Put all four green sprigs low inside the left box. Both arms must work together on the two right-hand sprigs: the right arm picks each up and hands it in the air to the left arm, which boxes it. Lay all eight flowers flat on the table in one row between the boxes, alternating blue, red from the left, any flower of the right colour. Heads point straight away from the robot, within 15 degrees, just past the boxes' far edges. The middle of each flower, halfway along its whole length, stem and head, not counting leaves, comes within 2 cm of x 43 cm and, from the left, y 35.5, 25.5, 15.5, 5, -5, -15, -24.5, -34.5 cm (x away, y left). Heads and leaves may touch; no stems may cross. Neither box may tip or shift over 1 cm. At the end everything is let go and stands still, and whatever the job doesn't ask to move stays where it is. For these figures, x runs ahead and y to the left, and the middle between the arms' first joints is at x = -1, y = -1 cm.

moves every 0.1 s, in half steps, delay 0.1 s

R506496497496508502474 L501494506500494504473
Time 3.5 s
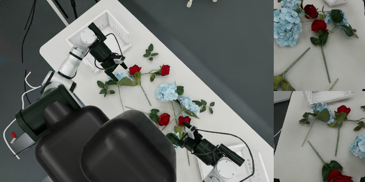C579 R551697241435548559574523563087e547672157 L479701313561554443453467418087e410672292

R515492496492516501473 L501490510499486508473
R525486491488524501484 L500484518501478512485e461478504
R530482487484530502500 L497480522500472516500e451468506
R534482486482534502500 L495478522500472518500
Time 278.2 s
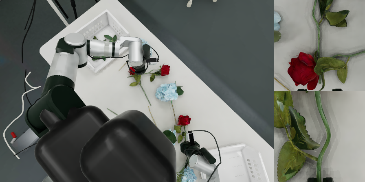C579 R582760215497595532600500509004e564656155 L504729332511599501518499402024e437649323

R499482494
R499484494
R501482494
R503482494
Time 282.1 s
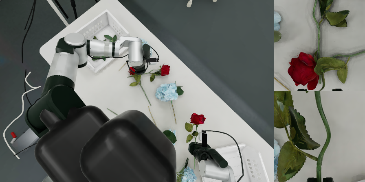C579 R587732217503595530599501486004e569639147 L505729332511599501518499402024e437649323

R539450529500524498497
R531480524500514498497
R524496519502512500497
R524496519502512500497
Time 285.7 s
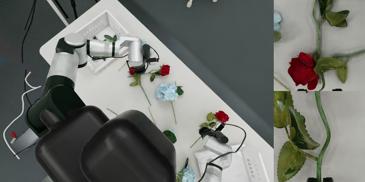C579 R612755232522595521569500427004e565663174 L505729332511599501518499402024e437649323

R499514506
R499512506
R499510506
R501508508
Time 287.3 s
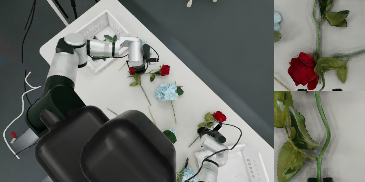C579 R612762232522595521569500427004e563666179 L505729332511599501518499402024e437649323

R499506508
R499502506
R499500506
R499500506
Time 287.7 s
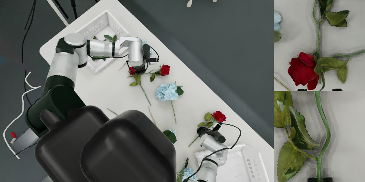C579 R612763232522595521569500427004e563666181 L505729332511599501518499402024e437649323

R501500506500502498521
R499498506500502498521
R500498504500498500515
hold
hold
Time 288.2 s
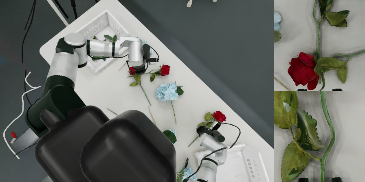C579 R611763233522595522569501428023e563666181 L505729332511599501518499402024e437649323

hold
hold
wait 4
R495478495
R491458491500502500500
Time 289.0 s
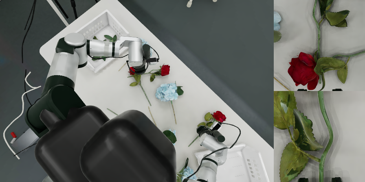C579 R611762233522595522569501427023e563666180 L505729332511599501518499402024e437649323

R472450495502490498500
R455446507504478498500
R458466511504478500500
R471484511504482498500
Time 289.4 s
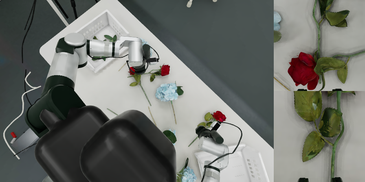C579 R605751234521594527576501435023e565662169 L505729332511599501518499402024e437649323

R473494511504486500500
R475494511504484500500
R483496508502490500500
R481496508502490500500
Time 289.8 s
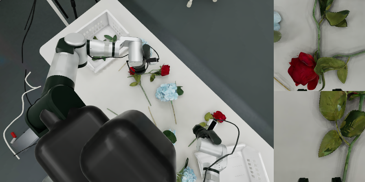C579 R601750237518593530582502443023e565661167 L505729332511599501518499402024e437649323

R477494511502486498500
R472494513504484498500
R474494513504484500500
R481496506502490500500
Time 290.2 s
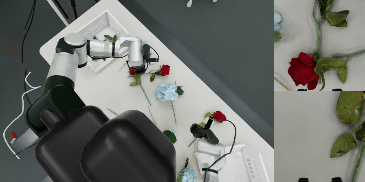C579 R596748239516593534588503452023e565661166 L505729332511599501518499402024e437649323

R483494508502490500500
R477494511504486500500
R474492513504484500500
R474492513504484498500
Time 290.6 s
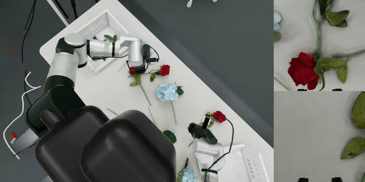C579 R592746242513592537592503460023e565660165 L505729332511599501518499402024e437649323

R481496510502490498500e495506495
R481496510502490500500
R477494511502486500500
R474492513504484500500
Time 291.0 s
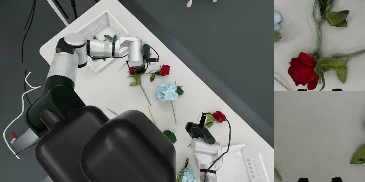C579 R588745244510591540595503470023e565660164 L505729332511599501518499402024e437649323

R474492513504484500500
R483494510504490500500
R482492512504490500500
R478492514502486498500
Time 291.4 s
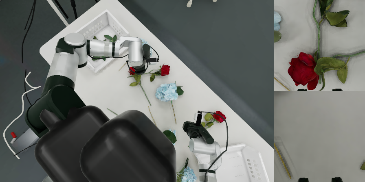C579 R583744246506590543598503479023e565660164 L505729332511599501518499402024e437649323

R476490517504484498500
R476490515504484500500
R483494510502490500500
R482492512504490498500
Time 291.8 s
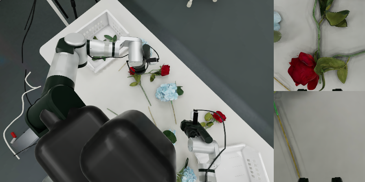C579 R579742249502589545599503490023e566659165 L505729332511599501518499402024e437649323

R478492514504486498500
R478492514504486500500
R482492514502488500500
R484492512502490500500
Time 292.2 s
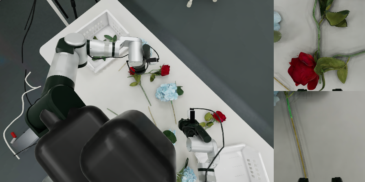C579 R575741252498588547600502499023e567659165 L505729332511599501518499402024e437649323

R487494509502492500500
R487498507502494500500e494506499
R487496507502492500500e494506499
R485496506502492500500
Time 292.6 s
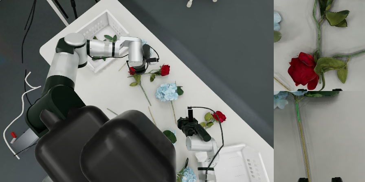C579 R573739254496588548600501506023e567659166 L505729332511599501518499402024e437649323

R487498505500494500500
R487498505500494500500
R489498505502494500500
R489498505
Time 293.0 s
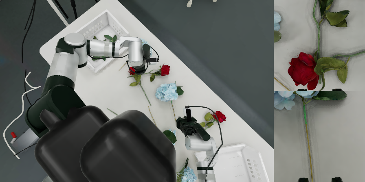C579 R570739255494587548599501511023e567659166 L505729332511599501518499402024e437649323

R491498505502496502500
R491498505
R493498505500496500500
R496498504
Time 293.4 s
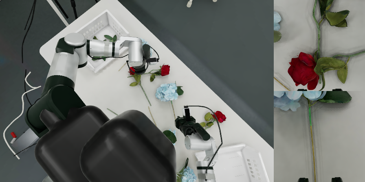C579 R569738255492587549599501514023e567659167 L505729332511599501518499402024e437649323

R494498503502496500500
R492498503
R492498503500498500500
R494498503500496500500
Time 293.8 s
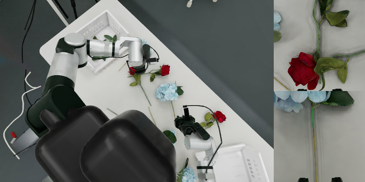C579 R568738256491587549599501516023e567659167 L505729332511599501518499402024e437649323

R494498503
R494500503500496500500
R492500503
R492498503502496502500
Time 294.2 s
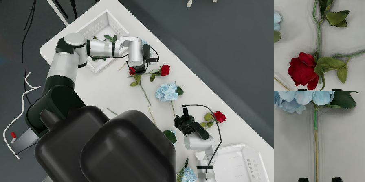C579 R567737257490587549598500519023e567659167 L505729332511599501518499402024e437649323

R494500501
hold
hold
hold
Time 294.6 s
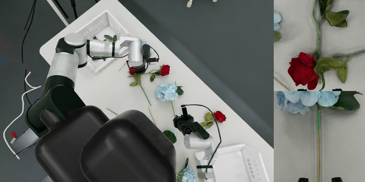C579 R566737257489586549598501521023e567659168 L505729332511599501518499402024e437649323

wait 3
R499510506
R497520512
R494524515500502500500
R496522514
R497522512
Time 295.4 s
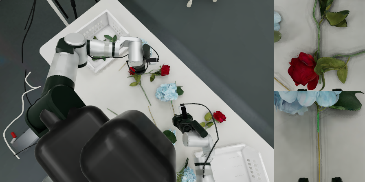C579 R565742259489586549598501520023e565662171 L505729332511599501518499402024e437649323

R496524514
R496526514498502498500
R496524516
R496524516
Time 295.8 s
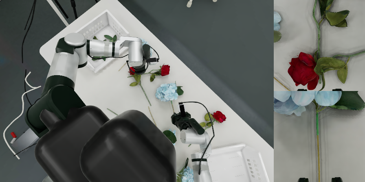C579 R564747262490587549598501519023e564665174 L505729332511599501518499402024e437649323

R496526514
R497518510
R497516510
R498520514
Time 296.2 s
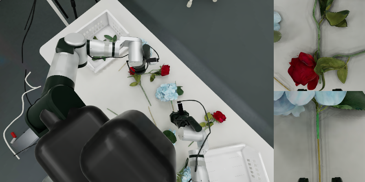C579 R564751264491587549598500519023e562667177 L505729332511599501518499402024e437649323

R494526515
R495520511
R497518512
R496522514
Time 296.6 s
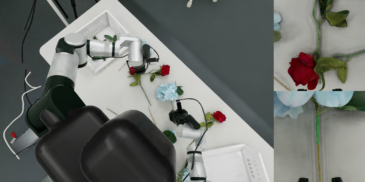C579 R564755266491587549598500519023e560669182 L505729332511599501518499402024e437649323

R496522514
R496522514
R496522514
R495518511
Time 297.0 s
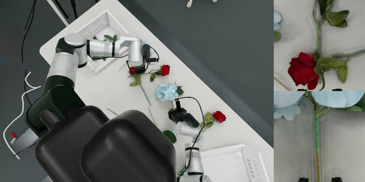C579 R563760269491587549598500519023e558670186 L505729332511599501518499402024e437649323

R497508506
hold
R500500502500502500477
R500500502500502500477
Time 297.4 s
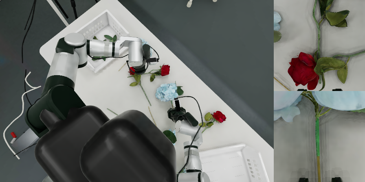C579 R563761270491587549598500518018e557671188 L505729332511599501518499402024e437649323

R500500502500500500489
hold
hold
hold
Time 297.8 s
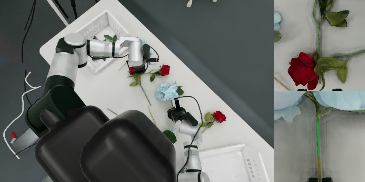C579 R563761270491587549598500518003e557671187 L505729332511599501518499402024e437649323

R500480500
R500462500
R502448496
R501444494
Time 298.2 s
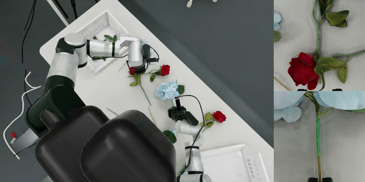C579 R562756271491586549598500518003e559670186 L505729332511599501518499402024e437649323

R502448496e509492475
R500458496e504496480
R501480494
R502496496
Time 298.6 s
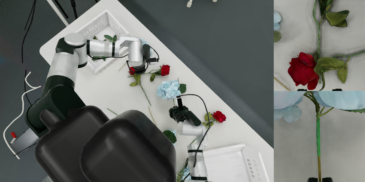C579 R562746271491586550598500518003e561668181 L505729332511599501518499402024e437649323

R501504494
R501504494
R501502494
R501502494
R500502496
hold
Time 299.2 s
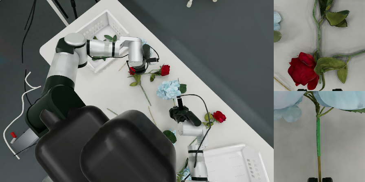C579 R562746270491587549598500518003e562667181 L505729332511599501518499402024e437649323

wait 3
R500474500
R500450500
R502416504
R502396502
R512386499504508498498
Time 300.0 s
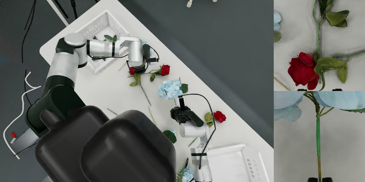C579 R562734269491587548598501518003e565664178 L505729332511599501518499402024e437649323

R519392492502518500498
R529428479502526498498
R533458474502534498498e494500465
R528484471500530500498e487510472
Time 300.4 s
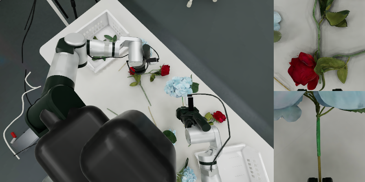C579 R567716267499586550600500502003e569658172 L505729332511599501518499402024e437649323

R522490480500524500498
R520496482500522500498
R514498487500516500498
R516500486500516500498
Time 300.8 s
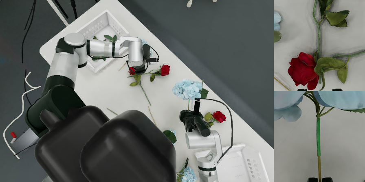C579 R572714262508587550599500484003e567659168 L505729332511599501518499402024e437649323

R520500484500520500498
R520500480500522500498
R514500486502516500498
R514500486502516500498
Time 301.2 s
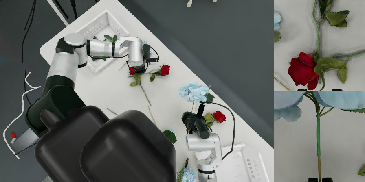C579 R576714259515586548595500470003e566660165 L505729332511599501518499402024e437649323

R518500484500520500498
R520500482500522500498
R513500489500516502498
R514500487500516502498
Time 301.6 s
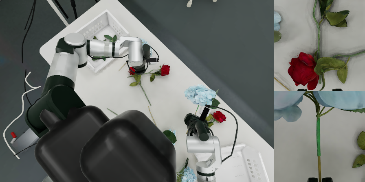C579 R580714255522586545590500457003e564661163 L505729332511599501518499402024e437649323

R518500484502520500498
R520502480500522500498
R514504487500516500498
R513506489500516500498e486514498
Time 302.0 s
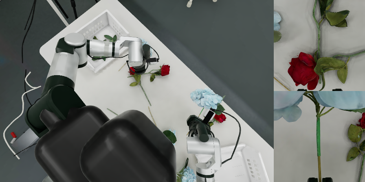C579 R584714252528586542583500444003e562662162 L505729332511599501518499402024e437649323

R516510486500520500498
R518512484502520500498
R516512486500516502498
R511518489500512502498
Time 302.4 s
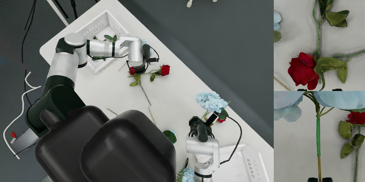C579 R587716249533586538576500434003e560664162 L505729332511599501518499402024e437649323

R509524493500510500498
R507528495502510500498
R504528496502508500498
R503530494500508502498
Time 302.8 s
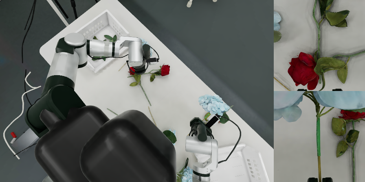C579 R590721247536586535570500428003e558666162 L505729332511599501518499402024e437649323

R505530495500508502498
R502522498502506500498
R500524500
R496528504
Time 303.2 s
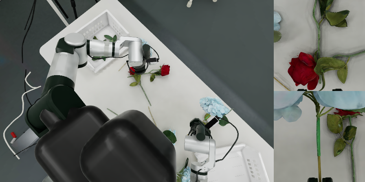C579 R591726245538586533566500425003e556668162 L505729332511599501518499402024e437649323

R496532502
R496532504
R496532502
R496530504
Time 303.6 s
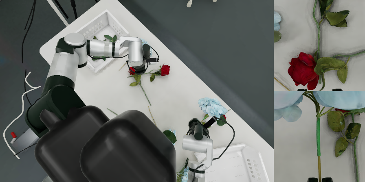C579 R591732245538586533566500425003e554670163 L505729332511599501518499402024e437649323

R496532504
R498530504e483514508
R496530504
R498528504
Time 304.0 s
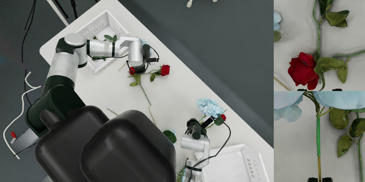C579 R591738245538586533566500425003e552672164 L505729332511599501518499402024e437649323

R498528502
R496530504
R496532504
R498532504
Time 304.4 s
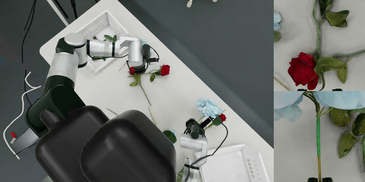C579 R591744245538586533566500425003e550673165 L505729332511599501518499402024e437649323

R498526504
R497522508
R497522508
R497522508
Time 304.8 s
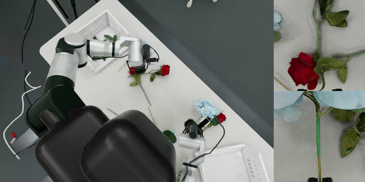C579 R591749244538587533566500425003e549675167 L505729332511599501518499402024e437649323

R497520506
R497512508
R499510508
R499512510
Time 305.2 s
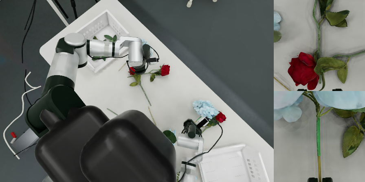C579 R591753244538587533566500425003e548676168 L505729332511599501518499402024e437649323

R497512508
R497512508
R499510508
R497510508
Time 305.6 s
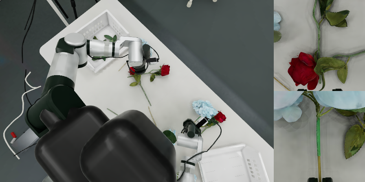C579 R591756244538587533566500425003e547676169 L505729332511599501518499402024e437649323

R497508508
R497504508
R499502508
R499504508
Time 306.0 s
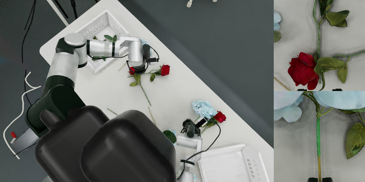C579 R591757244538587533566500425003e547676170 L505729332511599501518499402024e437649323

R497506508
R497506508
R497506508
R499506508
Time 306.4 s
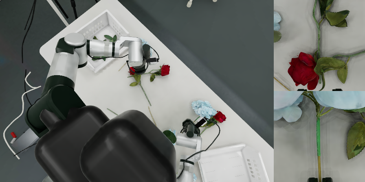C579 R591759244538587533566500425003e547677170 L505729332511599501518499402024e437649323

R499506508
R497504508
R497504508
R497506508
